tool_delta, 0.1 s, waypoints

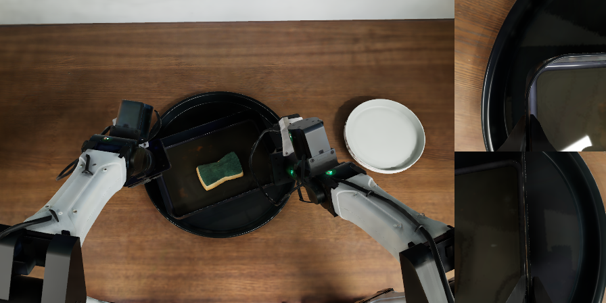R 113 833 321, -30 81 50, 94 16 29, 4. L -154 833 298, 11 96 25, 91 -20 36, 3. Camera 901, 1 93 37, 100 -1 0

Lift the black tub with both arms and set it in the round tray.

R516511486500507503496 L513518492498506504497
